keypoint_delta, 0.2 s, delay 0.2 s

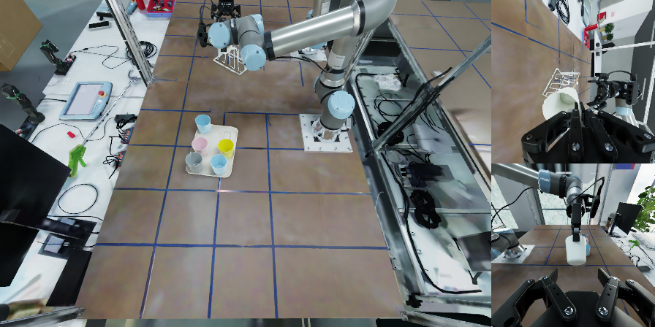R -78 587 1094, -1 47 -88, -100 0 1, 84. L -79 573 987, 0 50 87, -1 -87 50, 4. Camera 910, 3 88 48, 100 -4 0

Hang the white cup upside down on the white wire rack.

R499499499501500500501500499 L500496505499500499499492505
